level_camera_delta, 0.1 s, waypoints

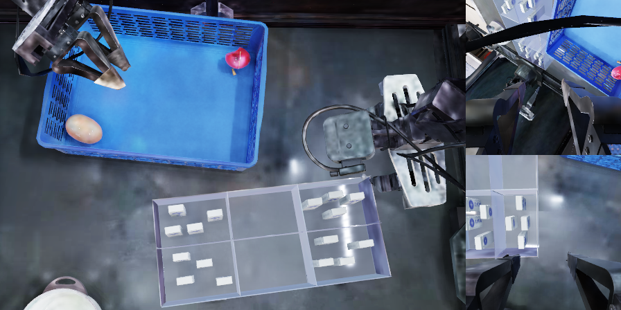R 208 573 141, -16 99 1, -11 -3 99, 47. L -116 513 233, 71 58 -40, -1 58 81, 39. Camera 729, 4 97 24, 100 -4 0

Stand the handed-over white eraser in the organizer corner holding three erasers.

R504508496498498497501 L501500500500499499501
